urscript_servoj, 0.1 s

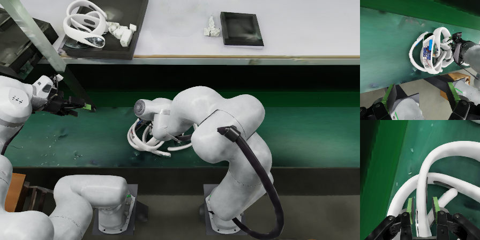R joints 34 14 8 -133 -47 134 157, 433 -11 97, 32 -40 -86, -94 -27 -22, 36. L joints -1 -42 34 -146 -12 106 23, 332 376 352, 21 -51 -83, 5 -84 53, 88. Camera -102 -48 1116, 46 0 -89, 0 -100 0
servoj([0.5948, 0.2499, 0.1318, -2.3138, -0.8266, 2.3412, 2.7442]) # right
rq_move(149) # right
servoj([-0.0193, -0.7379, 0.5901, -2.5503, -0.2135, 1.8541, 0.4088]) # left
rq_move(0) # left

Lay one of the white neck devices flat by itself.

servoj([0.6081, 0.3038, 0.1102, -2.2923, -0.8920, 2.3595, 2.8080]) # right
